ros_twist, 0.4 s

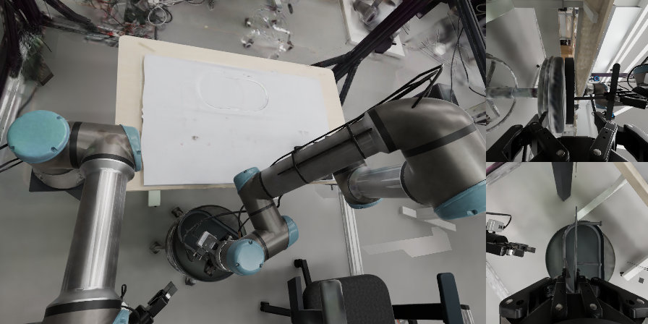R -301 5 -13, 0 0 -100, 78 -63 0, 18. L -399 117 -164, 61 -79 0, 0 0 100, 87. Camera -251 209 846, 27 -36 -89, -10 -93 34

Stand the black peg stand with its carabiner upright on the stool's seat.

right_twist: {linear: {x: 0.000, y: 0.001, z: 0.024}, angular: {x: 0.02, y: 0.02, z: 0.00}}
right_gripper: {position: 0.062}
left_twist: {linear: {x: 0.000, y: 0.000, z: 0.000}, angular: {x: 0.00, y: 0.00, z: 0.00}}
left_gripper: {position: 0.087}
